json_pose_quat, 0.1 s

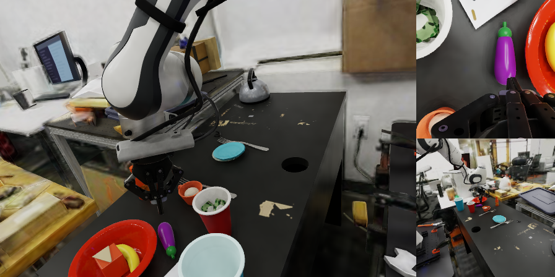R 616 263 73, -6 26 -96, 63 76 17, 0. Camera 231 542 445, 53 -71 -46, -84 -49 -22
{"arm": {"position": [0.616, 0.263, 0.073], "rotation": [0.071, -0.328, -0.935, -0.117], "gripper": 0.000}}

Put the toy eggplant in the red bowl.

{"arm": {"position": [0.616, 0.264, 0.072], "rotation": [0.071, -0.325, -0.936, -0.116], "gripper": 0.040}}
